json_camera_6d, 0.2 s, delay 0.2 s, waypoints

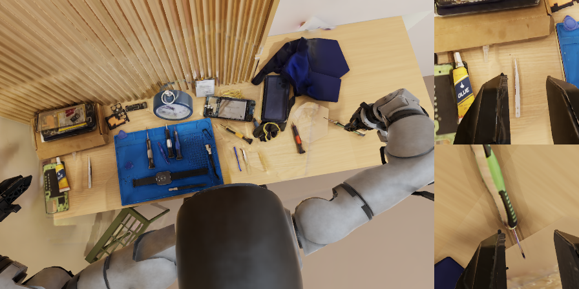R 397 -60 661, -3 16 99, -67 73 -13, 27. L -436 78 494, 9 -55 83, 99 -6 -14, 20. Camera 704, 0 -16 -99
{"right": {"position": [0.397, -0.060, 0.661], "rotation": [0.738, 0.669, -0.086, -0.674, 0.726, -0.132], "gripper": 0.027}, "left": {"position": [-0.436, 0.078, 0.494], "rotation": [-0.121, -0.836, -0.535, 0.989, -0.055, -0.138], "gripper": 0.020}}

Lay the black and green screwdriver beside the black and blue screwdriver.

{"right": {"position": [0.435, -0.053, 0.666], "rotation": [0.886, 0.459, -0.069, -0.464, 0.876, -0.129], "gripper": 0.027}, "left": {"position": [-0.436, 0.078, 0.495], "rotation": [-0.125, -0.836, -0.535, 0.989, -0.062, -0.135], "gripper": 0.020}}
